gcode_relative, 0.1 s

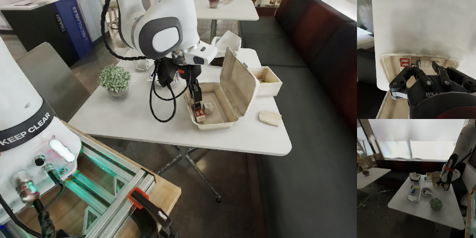R 424 -181 40, 13 -15 -98, 74 68 -1, 50. Camera -40 -398 442, 60 38 -70, 51 -86 -2

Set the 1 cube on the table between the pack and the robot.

G91 G1 X0.0 Y0.0 Z0.0 A0.0 B0.0 C0.0 S49.6
